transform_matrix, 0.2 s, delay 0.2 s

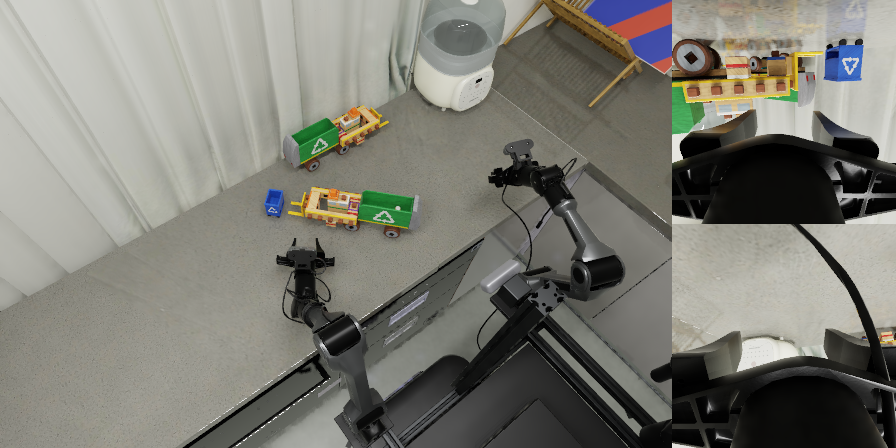R 269 -421 198, 62 -25 -74, 37 93 0, 77. L 466 165 97, 79 -59 -16, 61 80 3, 55. Camera -135 486 1302, 43 -30 -85, -58 -81 0
right matrix: -0.688 0.371 0.624 0.269 0.276 0.929 -0.248 -0.421 -0.671 0.002 -0.741 0.198; gripper: 0.077
left matrix: -0.108 0.605 0.789 0.466 0.124 0.795 -0.593 0.165 -0.986 0.034 -0.161 0.097; gripper: 0.055

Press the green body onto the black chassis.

right matrix: -0.687 0.371 0.625 0.269 0.276 0.929 -0.248 -0.421 -0.672 0.002 -0.741 0.198; gripper: 0.078
left matrix: -0.241 0.457 0.856 0.432 0.199 0.887 -0.417 0.214 -0.950 0.070 -0.304 0.100; gripper: 0.054
